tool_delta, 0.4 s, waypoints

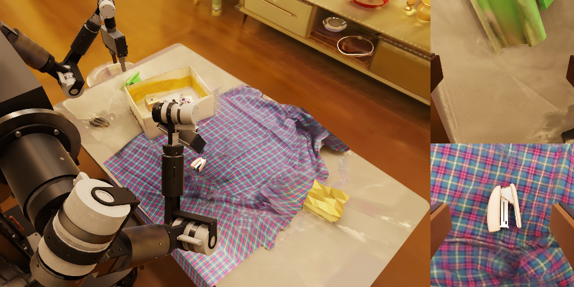R -75 890 779, 27 90 35, 80 -1 -59, 57. L -430 882 1262, -2 100 -3, 63 -2 -77, 74. Camera 1014, 0 75 67, 100 0 0

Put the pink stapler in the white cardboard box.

R463503584499500503499
